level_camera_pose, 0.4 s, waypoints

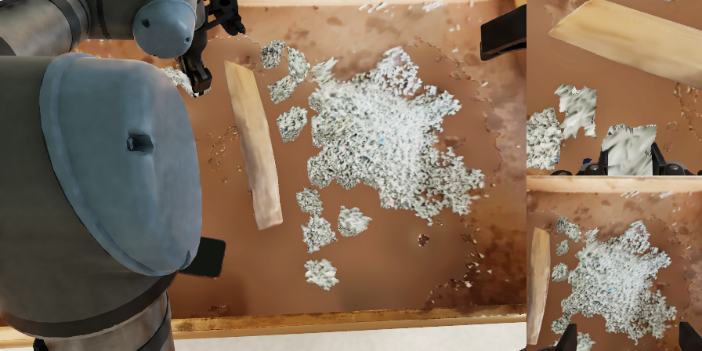R 292 334 333, -3 87 49, 100 -1 8, 88. L -116 673 552, 0 100 -1, 51 0 -86, 37. Camera 767, 3 89 46, 100 -3 0
R573584333497587549600499508088 L471668388500600499551500414037

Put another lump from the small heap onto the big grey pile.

L507658385500600500593500464000
